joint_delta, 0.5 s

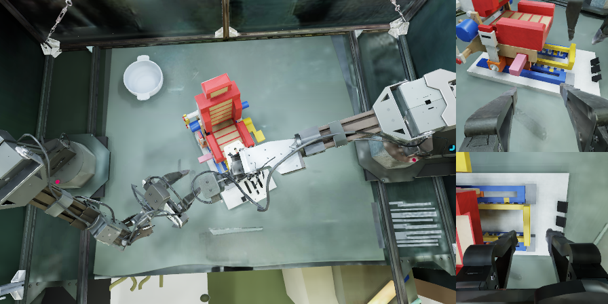R joints 9 22 -4 -3 72 -10, -69 -31 92, 4 0 -100, -93 -37 -4, 34. L joints -46 16 45 84 71 -153, -71 113 83, 60 -73 -32, -76 -65 6, 51. Camera -204 20 861, 26 -1 -97, -6 -100 -1

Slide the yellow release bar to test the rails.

R494518517494462499500 L501514501503502504501
